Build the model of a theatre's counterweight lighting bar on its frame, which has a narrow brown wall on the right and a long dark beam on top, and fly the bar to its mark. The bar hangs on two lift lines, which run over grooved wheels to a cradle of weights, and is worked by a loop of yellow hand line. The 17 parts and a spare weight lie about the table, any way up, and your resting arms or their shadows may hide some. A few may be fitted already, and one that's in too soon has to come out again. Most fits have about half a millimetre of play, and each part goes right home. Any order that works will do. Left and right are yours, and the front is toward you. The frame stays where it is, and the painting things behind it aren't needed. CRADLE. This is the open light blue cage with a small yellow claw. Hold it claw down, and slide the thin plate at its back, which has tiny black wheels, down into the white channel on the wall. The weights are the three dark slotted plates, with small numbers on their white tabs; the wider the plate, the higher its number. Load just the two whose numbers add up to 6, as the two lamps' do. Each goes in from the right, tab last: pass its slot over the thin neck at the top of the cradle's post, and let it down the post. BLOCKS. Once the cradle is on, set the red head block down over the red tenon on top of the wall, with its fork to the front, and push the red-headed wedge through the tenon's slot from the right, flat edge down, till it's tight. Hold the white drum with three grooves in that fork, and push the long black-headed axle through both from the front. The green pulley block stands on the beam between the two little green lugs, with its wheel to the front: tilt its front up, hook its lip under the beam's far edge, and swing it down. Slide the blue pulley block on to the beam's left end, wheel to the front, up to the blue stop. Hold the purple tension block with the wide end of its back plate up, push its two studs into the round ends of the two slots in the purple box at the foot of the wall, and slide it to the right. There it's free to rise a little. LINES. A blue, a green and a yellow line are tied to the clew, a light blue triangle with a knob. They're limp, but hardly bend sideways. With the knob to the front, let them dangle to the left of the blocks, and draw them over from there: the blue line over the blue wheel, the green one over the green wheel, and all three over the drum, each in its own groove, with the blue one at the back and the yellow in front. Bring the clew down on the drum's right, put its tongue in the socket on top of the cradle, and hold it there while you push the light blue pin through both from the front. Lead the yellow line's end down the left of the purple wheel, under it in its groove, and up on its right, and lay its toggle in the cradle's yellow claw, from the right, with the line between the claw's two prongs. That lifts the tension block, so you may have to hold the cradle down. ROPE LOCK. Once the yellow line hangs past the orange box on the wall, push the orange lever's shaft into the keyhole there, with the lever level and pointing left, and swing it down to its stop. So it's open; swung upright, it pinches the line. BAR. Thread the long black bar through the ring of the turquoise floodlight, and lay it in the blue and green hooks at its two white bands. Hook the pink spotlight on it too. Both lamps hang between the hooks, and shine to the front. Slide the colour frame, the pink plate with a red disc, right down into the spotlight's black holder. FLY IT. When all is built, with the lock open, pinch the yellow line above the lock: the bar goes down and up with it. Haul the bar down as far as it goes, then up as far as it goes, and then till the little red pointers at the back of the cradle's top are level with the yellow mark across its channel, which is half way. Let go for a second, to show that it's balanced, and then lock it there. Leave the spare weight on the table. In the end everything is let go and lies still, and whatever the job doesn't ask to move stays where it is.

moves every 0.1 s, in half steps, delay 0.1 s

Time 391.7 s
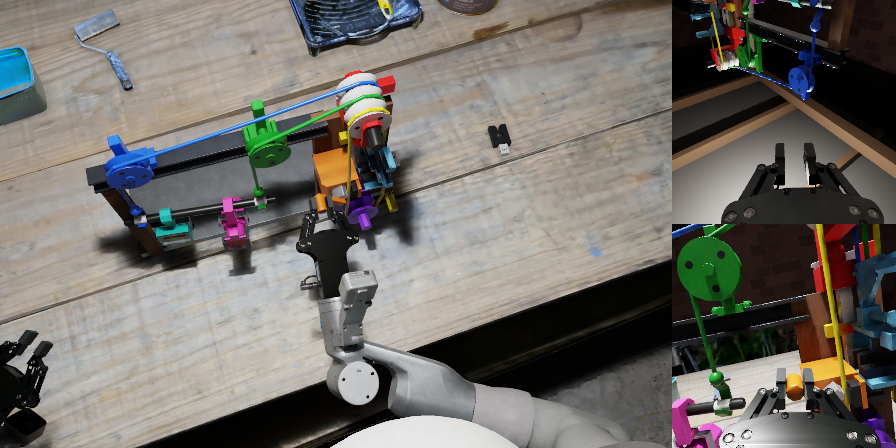C567 R497707350486473595594525521015e583733265 L410692295556482581417499556018e398659181

R512492502487500538490
R514492502488500538490
R514492502488500538490
R513494504489500536490
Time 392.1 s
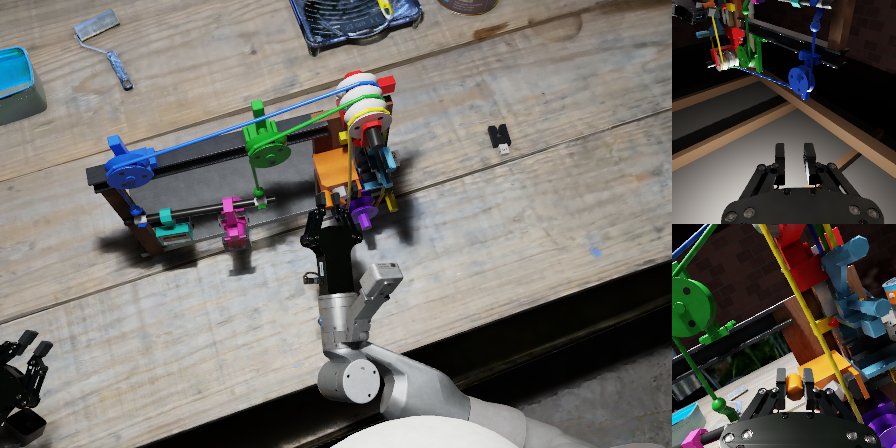C567 R500705351492479597584551518015e579735259 L410692295556482581417499556018e398659181

R511494503492500533490e480506475
R511496503493500531490e482506476
R511496503491500531490
R511496503491500529490
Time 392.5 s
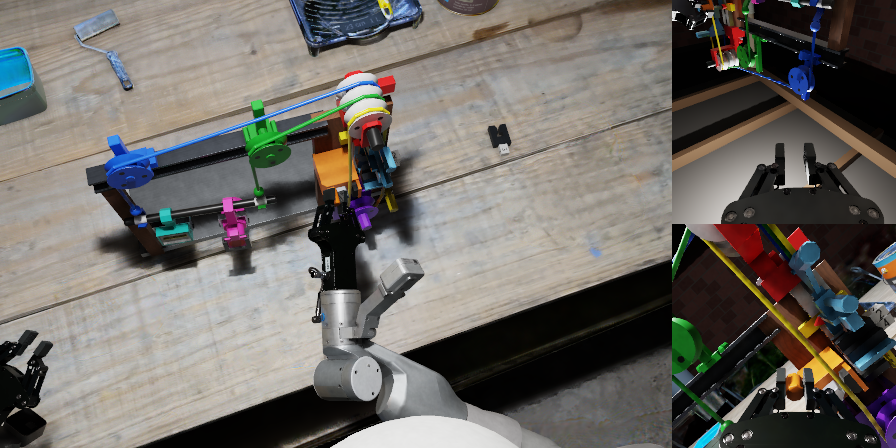C567 R503704352497483599570570514015e576736256 L410692295556482581417499556018e398659181

R512498502491500529490
R512498502491500529490
R511498503491500531490
R511498503491500531490e498498508
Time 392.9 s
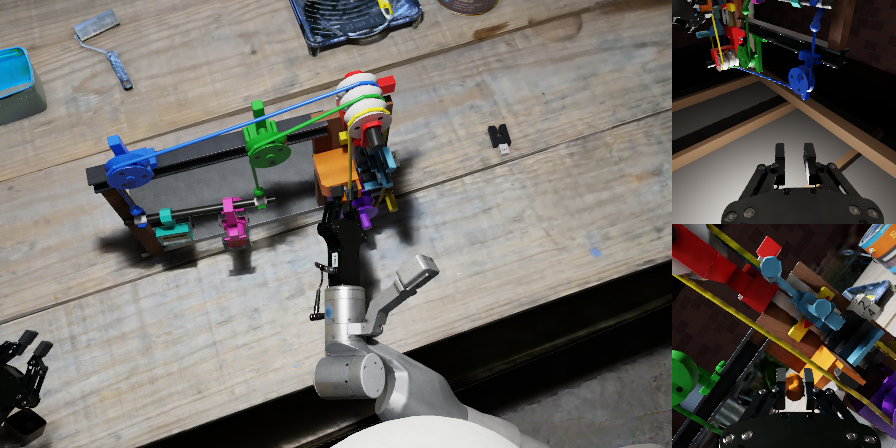C567 R506704352500489599554584509015e575736255 L410692295556482581417499556018e398659181

R512500502493500529490e501498511
R513500504493500529490
R510498503495502517490
R508498502498502506490
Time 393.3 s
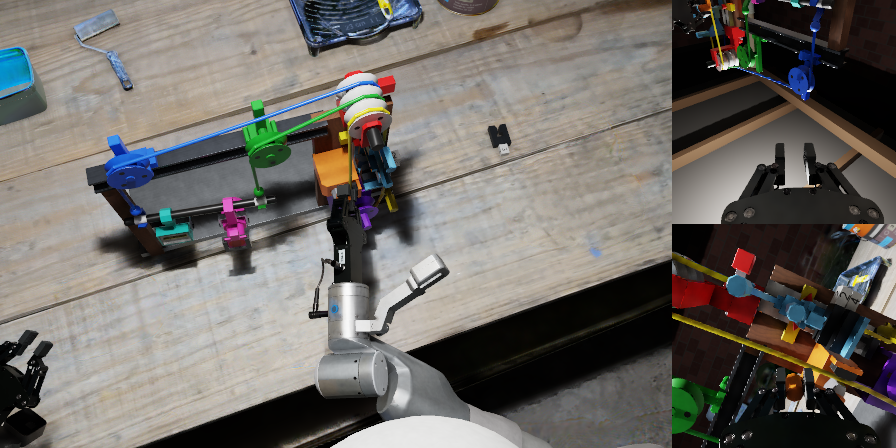C567 R507705352500494600539592506016e575736255 L410692295556482581417499556018e398659181

R508498502
R508498502
R508498502
R508498502
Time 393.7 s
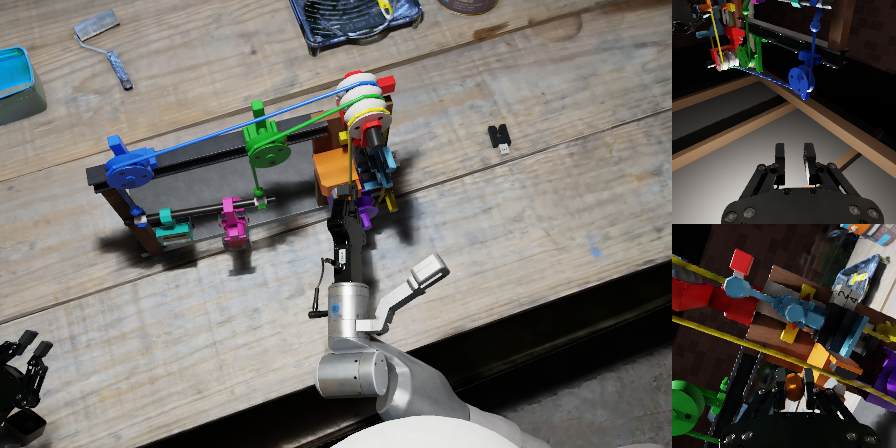C567 R507705352500494600539592505016e575736255 L410692295556482581417499556018e398659181

R508498502
R508498502
R508498502
R508498502
R508498502
R508498502
R508498502
R508498502501502502514
R508498502501502502512
R506498502500502500509
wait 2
